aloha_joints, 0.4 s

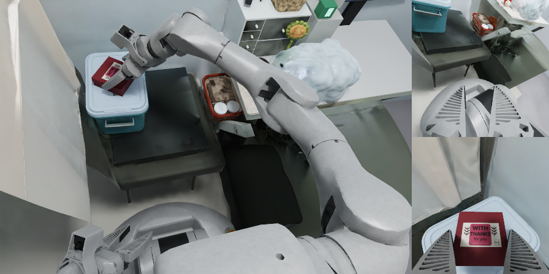R joints 15 -17 -63 -69 45 -58 19, 684 85 202, 37 49 -79, 81 -59 1, 118. L joints 146 49 -37 -160 -56 27 -3, 172 95 175, 41 -60 -69, -49 -78 38, 62. Camera 37 58 982, 41 -23 -88, -25 -96 14
[2.548, 0.854, -0.639, -2.793, -0.982, 0.470, -0.049, 0.51, 0.260, -0.303, -1.107, -1.207, 0.791, -1.008, 0.337, 0.98]

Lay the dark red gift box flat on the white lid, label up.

[2.548, 0.854, -0.639, -2.793, -0.982, 0.470, -0.049, 0.50, 0.255, -0.446, -1.005, -1.460, 0.884, -1.177, 0.284, 1.00]
